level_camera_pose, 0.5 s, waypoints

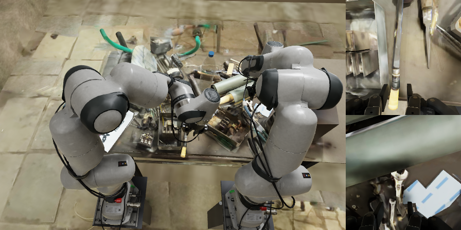R 469 1023 713, 3 99 -17, 98 0 17, 40. L 85 1006 477, -17 99 1, 98 17 -6, 33. Camera 1115, -1 86 51, 100 1 0
R617756428503599483598500517040 L521751369483599501598517494033

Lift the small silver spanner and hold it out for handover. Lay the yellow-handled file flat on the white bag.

R617756428503599483599500517040 L523753370482598501598518495032
